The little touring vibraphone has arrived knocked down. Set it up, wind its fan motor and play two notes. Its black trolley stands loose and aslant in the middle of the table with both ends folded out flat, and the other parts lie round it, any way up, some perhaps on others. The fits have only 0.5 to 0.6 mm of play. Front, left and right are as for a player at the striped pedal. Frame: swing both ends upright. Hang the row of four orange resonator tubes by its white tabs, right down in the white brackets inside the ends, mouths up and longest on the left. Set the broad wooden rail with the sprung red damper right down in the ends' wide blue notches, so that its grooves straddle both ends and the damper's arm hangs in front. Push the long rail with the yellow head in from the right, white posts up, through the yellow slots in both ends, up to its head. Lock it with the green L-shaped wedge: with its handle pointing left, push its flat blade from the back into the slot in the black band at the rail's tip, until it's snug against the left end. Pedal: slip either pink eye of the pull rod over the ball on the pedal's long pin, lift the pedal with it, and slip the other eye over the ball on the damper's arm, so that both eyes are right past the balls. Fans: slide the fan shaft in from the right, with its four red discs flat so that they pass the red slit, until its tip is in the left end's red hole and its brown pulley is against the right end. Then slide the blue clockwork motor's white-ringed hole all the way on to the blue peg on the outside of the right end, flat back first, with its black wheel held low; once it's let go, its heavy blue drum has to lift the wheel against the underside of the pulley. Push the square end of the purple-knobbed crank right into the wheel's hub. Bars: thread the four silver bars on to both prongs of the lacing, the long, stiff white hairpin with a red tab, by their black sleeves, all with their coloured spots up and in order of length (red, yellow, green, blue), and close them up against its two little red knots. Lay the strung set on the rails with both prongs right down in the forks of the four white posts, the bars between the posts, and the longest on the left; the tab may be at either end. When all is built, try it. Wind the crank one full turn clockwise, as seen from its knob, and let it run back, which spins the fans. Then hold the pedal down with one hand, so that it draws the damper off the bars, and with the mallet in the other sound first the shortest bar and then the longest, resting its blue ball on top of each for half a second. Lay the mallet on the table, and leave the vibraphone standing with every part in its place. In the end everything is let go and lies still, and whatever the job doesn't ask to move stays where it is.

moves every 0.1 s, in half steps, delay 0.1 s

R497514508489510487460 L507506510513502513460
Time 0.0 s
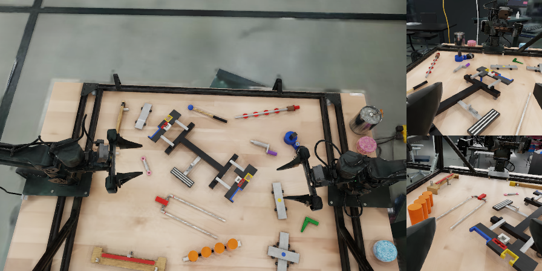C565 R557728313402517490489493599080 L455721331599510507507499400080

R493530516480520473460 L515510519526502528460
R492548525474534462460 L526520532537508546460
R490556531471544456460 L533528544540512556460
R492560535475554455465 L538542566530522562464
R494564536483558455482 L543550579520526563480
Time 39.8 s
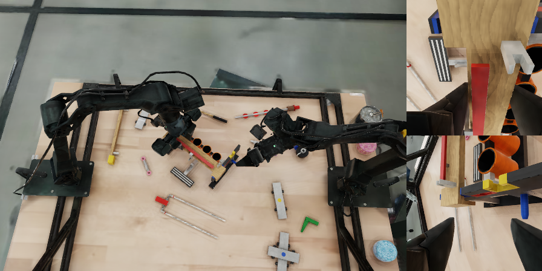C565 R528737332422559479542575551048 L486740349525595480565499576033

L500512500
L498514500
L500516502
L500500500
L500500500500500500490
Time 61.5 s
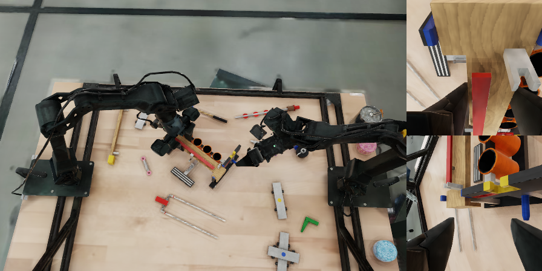C565 R528737332422559479542575551048 L487742349533591474564498577033

L502510500
L500512498
L500512498
L498510498
L498510498
L498508498
L496508498
L496510498
L496510500
L498512502
L498510504
L498508502
L500510502
L500512502
L500510500
L500510500
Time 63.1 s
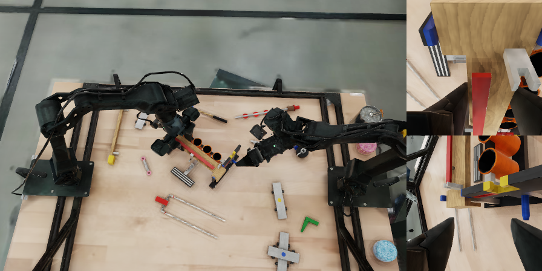C565 R528737332422559479542575551048 L487742349533591474564499577033

L500512500
L500510500
L500510500
L500510498
L498510498
L498508500
L498510500
L498508500
L496510500
L496510502
L498510502
L498510502
L500510502
L500512502
L500512500
L500500500500500500490
hold
L500502502
L498500502
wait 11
L500498500498500498490
hold
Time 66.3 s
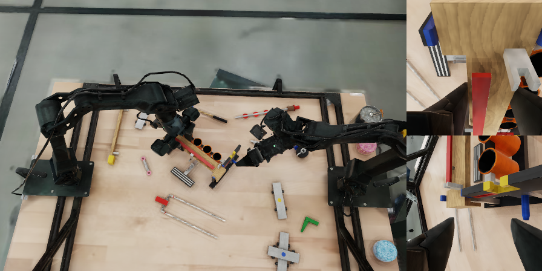C565 R528737332422559479542575551048 L487742349533591474564499577033

L498500500498500498490
L500502498
L500508500
L500506500
hold
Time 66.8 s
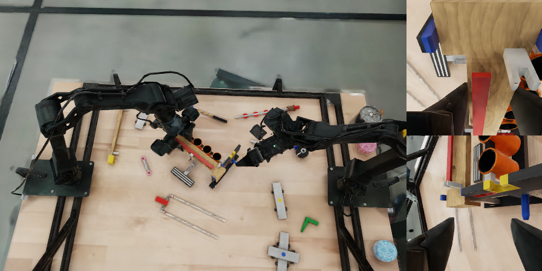C565 R528737332422559479542575551048 L487743349534590473564499577033

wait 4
L500502498500500498514
L500502498500500498506
L500504500500500500505
hold
hold
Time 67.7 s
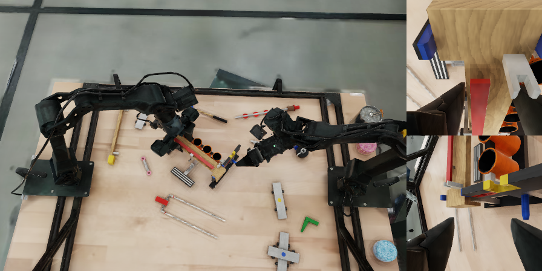C565 R528737332422559479542575551048 L487743350534590474564498577039

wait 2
L489472509
L477442515
L464426526506506500500
L450428531510512499500
L427448547520524499500
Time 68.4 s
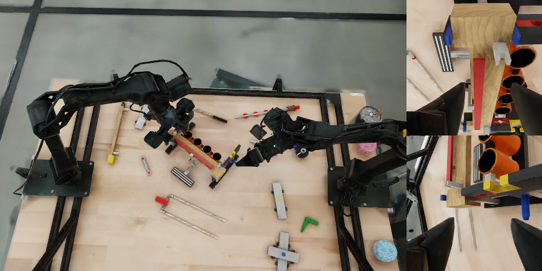C565 R528737332422559479542575551048 L482733353534591475566497575039

L407466558528534498500
L396506563528544506500
L396538561525548512500
L391552553519550517500
L387550545515552517500
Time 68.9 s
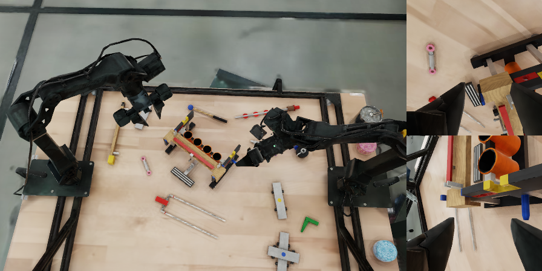C565 R528737332422559479542575551048 L458731367524596483587487547039

L382546532509556515500
L379546522505560516500
L392558509497554514500
L408572502491546513500
L434566496489532511500
